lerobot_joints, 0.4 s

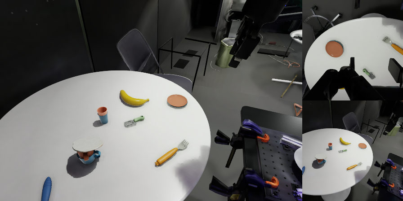R joints -5 -51 3 -162 -8 122 0, 328 -47 336, 17 -17 -97, 1 99 -17, 59. Camera 390 455 533, 27 -75 -60, -94 -33 0
{"j1.pos": -5.2, "j2.pos": -51.0, "j3.pos": 2.8, "j4.pos": -162.2, "j5.pos": -7.9, "j6.pos": 121.8, "j7.pos": 0.3, "grip.pos": 67}

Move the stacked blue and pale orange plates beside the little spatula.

{"j1.pos": -15.0, "j2.pos": -25.0, "j3.pos": 9.6, "j4.pos": -160.2, "j5.pos": -20.9, "j6.pos": 142.5, "j7.pos": 10.2, "grip.pos": 15}
